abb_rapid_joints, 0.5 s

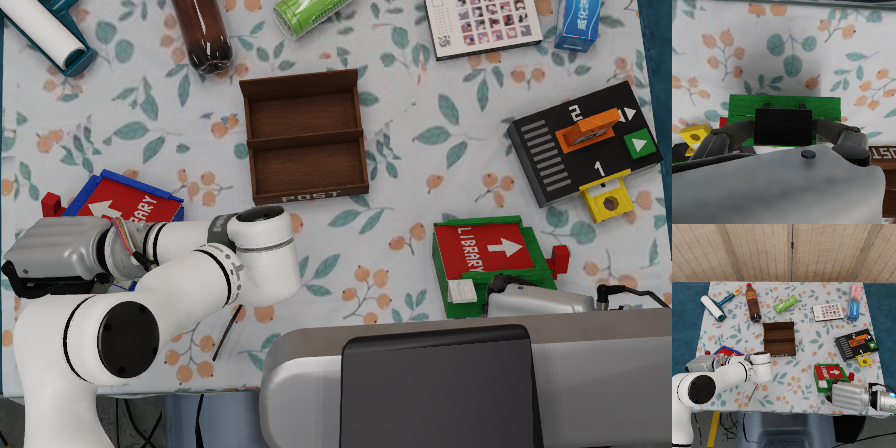R joints 34 -52 4 -92 33 -64 174, 261 -214 153, 22 -2 -98, 0 100 -3, 48, tips -9 69 129, -8 138 136, -14 92 79, -32 91 75, -51 96 71. L joints -97 -98 -7 -56 -84 102 73, 343 297 132, -36 18 -92, 41 91 1, 48, tips -3 63 136, -2 132 144, 8 87 85, 26 89 81, 44 95 78. Camera 203 -7 1102, 19 -1 -98, -8 -100 0
T_ROB_R: MoveAbsJ [34.0,-52.4,3.9,-91.6,33.0,-63.5,174.1], vmax, fine, tool0;
T_ROB_R: g_MoveTo 48.0;
T_ROB_R: Set_thumb [-8.6,68.8,129.1];
T_ROB_R: Set_index [-7.9,137.6,136.3];
T_ROB_R: Set_middle [-14.4,91.5,79.4];
T_ROB_R: Set_ring [-32.2,91.1,74.6];
T_ROB_R: Set_little [-51.3,96.2,71.4];
T_ROB_L: MoveAbsJ [-97.2,-98.1,-7.1,-55.9,-83.7,102.0,72.9], vmax, fine, tool0;
T_ROB_L: g_MoveTo 48.0;
T_ROB_L: Set_thumb [-3.5,63.0,136.1];
T_ROB_L: Set_index [-2.3,132.1,143.9];
T_ROB_L: Set_middle [8.0,86.9,85.5];
T_ROB_L: Set_ring [25.6,88.6,80.7];
T_ROB_L: Set_little [44.2,95.0,78.0];

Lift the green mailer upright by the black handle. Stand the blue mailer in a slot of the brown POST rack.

T_ROB_R: MoveAbsJ [50.9,-50.0,-0.9,-80.4,35.2,-69.9,210.7], vmax, fine, tool0;
T_ROB_R: g_MoveTo 0.0;
T_ROB_R: Set_index [-7.9,137.4,136.2];
T_ROB_L: MoveAbsJ [-98.7,-95.5,-1.4,-61.6,-74.2,94.3,86.9], vmax, fine, tool0;
T_ROB_L: g_MoveTo 0.0;
T_ROB_L: Set_index [-2.3,131.9,143.9];
T_ROB_L: Set_ring [25.6,88.6,80.9];
